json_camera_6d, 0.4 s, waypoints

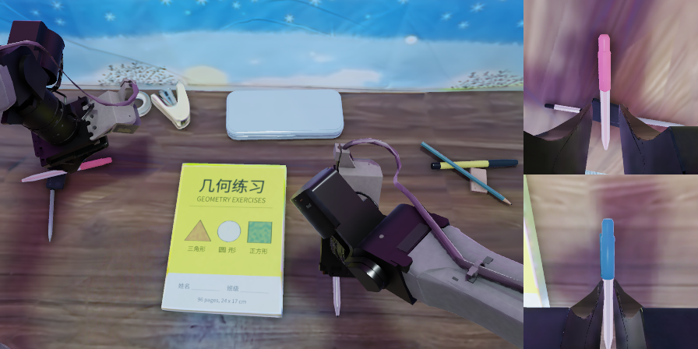R 112 122 696, -2 1 100, 100 5 2, 8. L -312 -24 763, 15 34 93, 34 86 -37, 25. Camera 725, 0 -42 -91
{"right": {"position": [0.112, 0.122, 0.696], "rotation": [0.049, -0.999, 0.008, 0.999, 0.049, 0.018], "gripper": 0.008}, "left": {"position": [-0.312, -0.024, 0.763], "rotation": [0.930, -0.368, -0.017, 0.336, 0.865, -0.374], "gripper": 0.025}}

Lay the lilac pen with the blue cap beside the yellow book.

{"right": {"position": [0.116, 0.120, 0.697], "rotation": [0.052, -0.998, -0.029, 0.999, 0.052, 0.005], "gripper": 0.000}, "left": {"position": [-0.312, -0.024, 0.763], "rotation": [0.929, -0.370, -0.017, 0.337, 0.865, -0.373], "gripper": 0.025}}
